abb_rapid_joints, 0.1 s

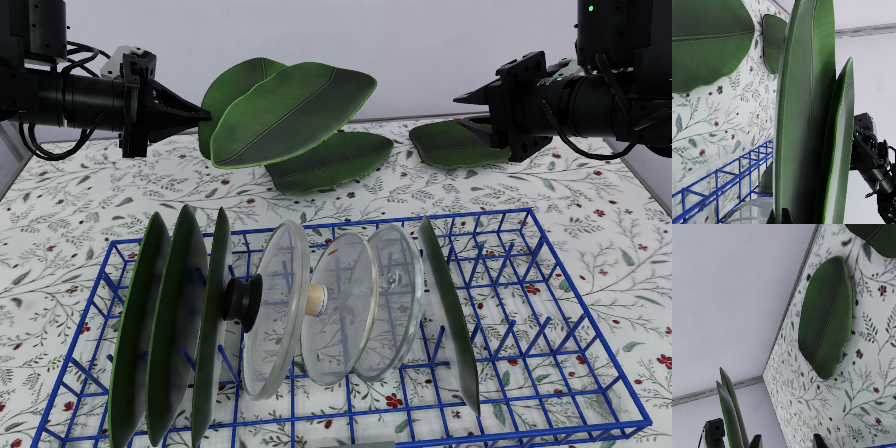R joints 19 102 71 4 -14 83, 482 -186 204, 74 51 -44, -36 -25 -90, 26. L joints -14 121 98 -15 50 -53, 500 142 206, 30 -87 -39, 2 -40 92, 2. Camera 37 -11 486, 69 -1 -73, -6 -100 -3
T_ROB_R: MoveAbsJ [19.3,101.7,70.6,4.2,-13.9,83.4], vmax, fine, tool0;
T_ROB_R: g_MoveTo 25.7;
T_ROB_L: MoveAbsJ [-14.2,120.6,98.4,-15.5,50.3,-52.7], vmax, fine, tool0;
T_ROB_L: g_MoveTo 2.1;

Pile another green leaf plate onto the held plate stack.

T_ROB_R: MoveAbsJ [13.7,104.9,68.7,7.0,-20.3,79.4], vmax, fine, tool0;
T_ROB_R: g_MoveTo 26.3;
T_ROB_L: g_MoveTo 0.0;
